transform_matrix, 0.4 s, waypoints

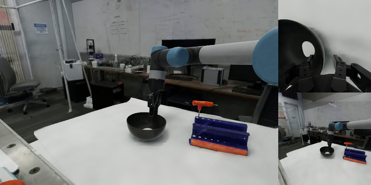R 823 -2 68, -10 25 -96, 36 -89 -27, 43. Camera 321 538 405, 71 -64 -31, -67 -74 -2
matrix: 0.926 0.362 -0.104 0.823 0.376 -0.893 0.245 -0.002 -0.004 -0.266 -0.964 0.068; gripper: 0.043

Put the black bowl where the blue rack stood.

matrix: 0.926 0.363 -0.101 0.821 0.377 -0.894 0.243 0.005 -0.002 -0.263 -0.965 0.050
